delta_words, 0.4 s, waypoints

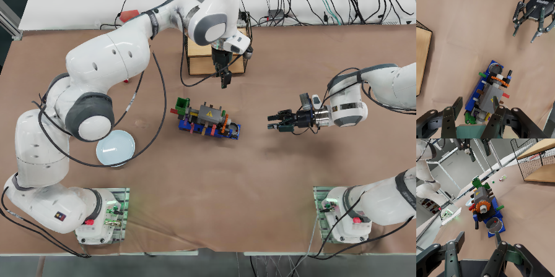R 247 917 393, -94 33 4, 22 53 82, 60. L 36 788 521, 0 98 -20, 32 -19 -93, 59. Camera 1055, -2 94 33, 100 2 0

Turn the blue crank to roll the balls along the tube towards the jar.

R right 2 up 7 near 3 tipaway 0 close 1 L away 1 ccw 1 open 1
